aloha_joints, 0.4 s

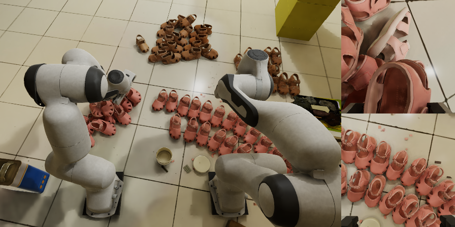R joints 1 -39 -1 -159 -1 120 44, 323 -312 322, -1 -1 -100, 3 -100 1, 78. L joints -15 19 15 -141 58 183 -76, 511 239 118, 37 3 -93, 82 -49 31, 56. Camera -182 -6 1109, 48 -1 -88, 0 -100 1
[-0.270, 0.334, 0.265, -2.457, 1.007, 3.188, -1.332, 0.72, 0.009, -0.686, -0.010, -2.782, -0.019, 2.089, 0.768, 1.00]

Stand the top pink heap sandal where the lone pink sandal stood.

[-0.111, 0.193, 0.066, -2.519, 0.792, 3.065, -1.102, 0.68, 0.009, -0.686, -0.010, -2.782, -0.019, 2.089, 0.768, 1.00]
